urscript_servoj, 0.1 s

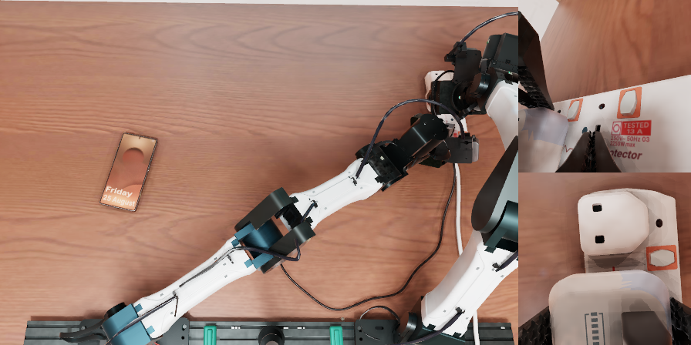R joints -16 122 89 -32 -9 -16, 486 -372 52, 44 2 -90, 3 -100 -1, 65. L joints -58 173 152 -1 -1 45, 425 -377 39, 52 -76 -37, -73 -18 -66, 0. Camera 31 35 888, 32 -1 -95, 1 -100 1
servoj([-0.2824, 2.1353, 1.5543, -0.5592, -0.1562, -0.2870]) # right
rq_move(83) # right
servoj([-1.0044, 3.0124, 2.6550, -0.0114, -0.0125, 0.7895]) # left
rq_move(255) # left

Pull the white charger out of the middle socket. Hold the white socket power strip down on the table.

servoj([-0.2827, 2.1276, 1.5259, -0.5311, -0.1586, -0.2861]) # right
rq_move(96) # right
servoj([-1.0042, 3.0340, 2.6402, -0.0441, -0.0128, 0.7890]) # left
